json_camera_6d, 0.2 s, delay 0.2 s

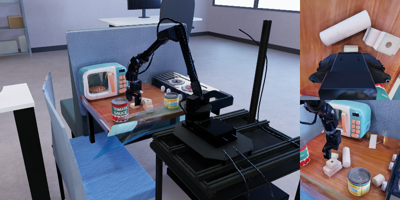R -74 4 1210, -1 92 40, 62 32 -72, 49. Camera 503, 0 -92 -39
{"arm": {"position": [-0.074, 0.004, 1.210], "rotation": [0.785, -0.239, 0.572, 0.620, 0.317, -0.718], "gripper": 0.049}}

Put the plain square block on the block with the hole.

{"arm": {"position": [-0.073, 0.017, 1.214], "rotation": [0.783, -0.244, 0.572, 0.621, 0.319, -0.715], "gripper": 0.049}}
